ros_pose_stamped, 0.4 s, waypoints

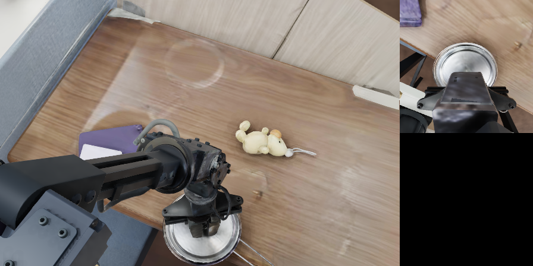R 178 -44 39, -9 -7 -99, 55 -83 1, 12. Camera -4 -120 617, 46 21 -86, 41 -91 0
pose: {position: {x: 0.1777, y: -0.0443, z: 0.0391}, orientation: {x: 0.956, y: 0.289, z: -0.052, w: 0.021}}
gripper: {position: 0.0115}

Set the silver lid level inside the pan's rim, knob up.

pose: {position: {x: 0.1769, y: -0.0425, z: 0.0351}, orientation: {x: 0.936, y: 0.348, z: -0.054, w: 0.020}}
gripper: {position: 0.0000}
